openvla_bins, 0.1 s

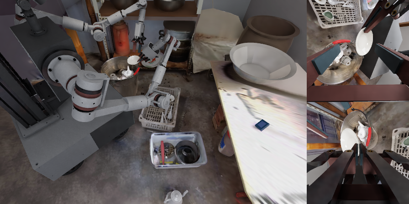R -98 -295 1189, -54 20 81, 75 56 36, 3. L -122 -361 1216, -18 94 28, -34 21 -92, 78. Camera 1166, 0 -64 -77

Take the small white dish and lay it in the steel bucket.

129 123 127 128 128 128 0 128 128 128 128 128 128 255
